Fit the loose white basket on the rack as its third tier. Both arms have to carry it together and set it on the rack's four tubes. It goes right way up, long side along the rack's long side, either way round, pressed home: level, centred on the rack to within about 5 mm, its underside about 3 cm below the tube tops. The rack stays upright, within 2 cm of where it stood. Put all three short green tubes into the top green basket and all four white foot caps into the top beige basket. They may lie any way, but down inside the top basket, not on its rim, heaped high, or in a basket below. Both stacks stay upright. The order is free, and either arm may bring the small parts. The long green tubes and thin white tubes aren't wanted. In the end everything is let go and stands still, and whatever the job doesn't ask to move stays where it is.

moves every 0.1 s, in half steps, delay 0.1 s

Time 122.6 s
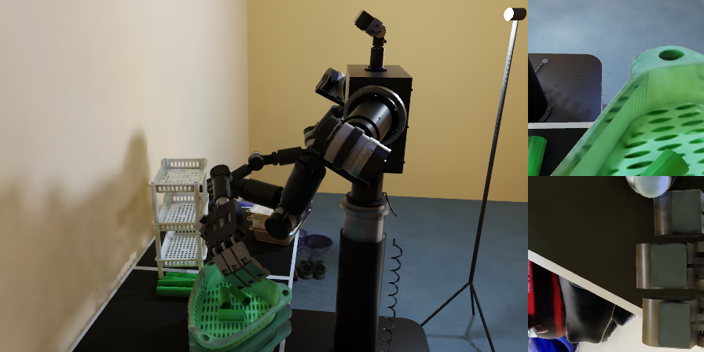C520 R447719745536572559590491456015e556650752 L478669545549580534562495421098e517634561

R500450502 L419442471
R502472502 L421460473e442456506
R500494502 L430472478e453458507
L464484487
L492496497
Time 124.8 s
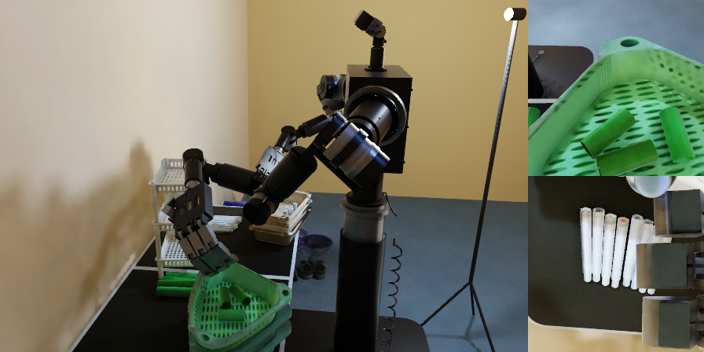C520 R499686712447573544569507572015e582620792 L460659539547582533562496422098e504625561

R552570468496462503500e493534479
R537562474498474502500
R520548485500486500500
R507534493
R502516498
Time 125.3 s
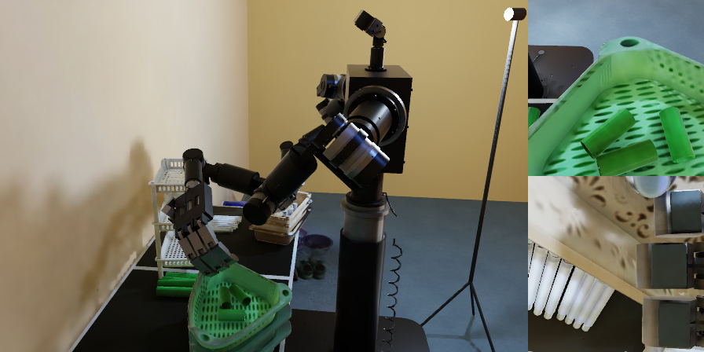C520 R508702707438572531552509585015e581627787 L460659539547582533562496422098e504625561

hold
hold
hold
R498500500500498500522
R500500500500498500522
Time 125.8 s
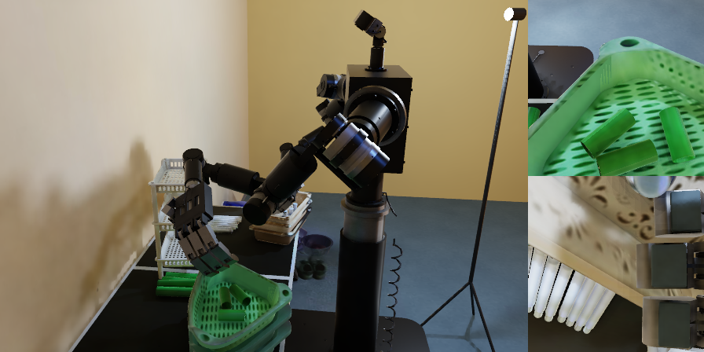C520 R508702707438573530552509585031e581628787 L460659539547582533562496422098e504625561

R500500500498500500505
hold
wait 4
R500496500
R500492502
R501476504
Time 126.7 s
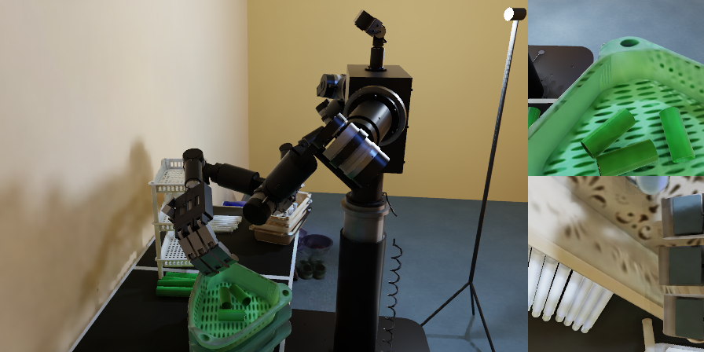C520 R508702707438572530551509585036e581627788 L460659539547582533562496422098e504625561

R502462502
R501440506
R500420512
R501412524
R503414536
